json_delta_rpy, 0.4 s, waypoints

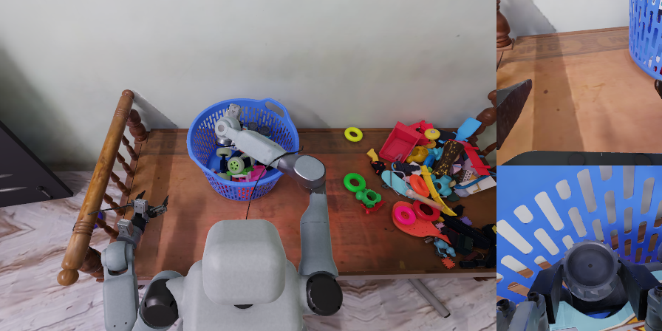R 787 31 188, 73 -8 -68, -25 -95 -16, 47. L 422 354 150, 94 -21 -27, -21 -98 0, 101. Camera -100 9 1152, 55 -3 -84, -2 -100 3

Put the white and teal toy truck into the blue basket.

{"right": {"position": {"x": -2.0, "y": 1.0, "z": -16.9}, "rotation": {"roll": 0.0, "pitch": -0.1, "yaw": 0.2}, "grip": 0.01}}
